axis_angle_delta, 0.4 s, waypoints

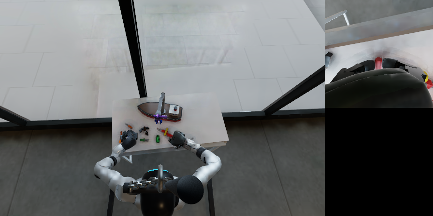R 294 -122 15, 24 -7 -97, 13 99 -4, 13, tips -28 76 130, -23 90 127, -57 44 58. L 334 194 82, 87 26 -41, 23 -97 -13, 27, tips 23 60 122, 23 90 125, 50 34 46. Camera 26 -8 1100, 42 -2 -91, -2 -100 1

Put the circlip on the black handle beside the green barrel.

right position: 0.0 0.0 0.4; rotation: 0.52 -0.85 0.09 0.3; gripper: 2.8; thumb: -0.1 -0.4 0.1; index: -0.1 0.3 0.1
left position: 0.0 0.0 0.0; rotation: -0.53 -0.17 -0.83 0.1; gripper: 3.3; thumb: 0.0 0.0 0.0; index: 0.0 0.0 0.0
